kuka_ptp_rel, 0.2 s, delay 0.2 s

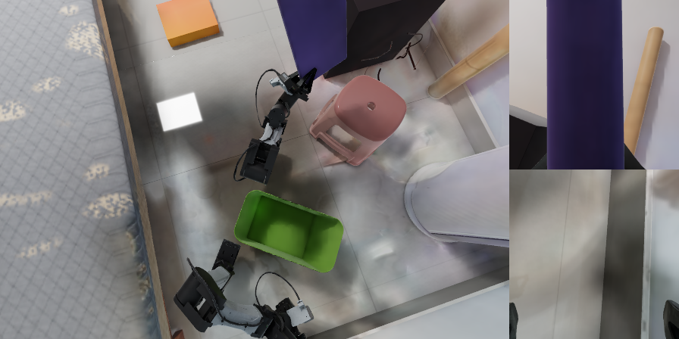R joints -15 78 35 -5 -10 -65, 344 -318 203, 69 1 -73, 59 -58 56, 94. L joints 91 52 6 87 19 -42, 47 507 469, 31 72 62, 71 -61 35, 24. Camera 47 -11 1180, -7 18 -98, 93 36 0

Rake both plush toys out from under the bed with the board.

R: GRIP(94.7)
L: PTP_REL {A1 4.46, A2 2.30, A3 1.13, A4 -0.92, A5 -0.54, A6 -4.87}
L: GRIP(0.0)
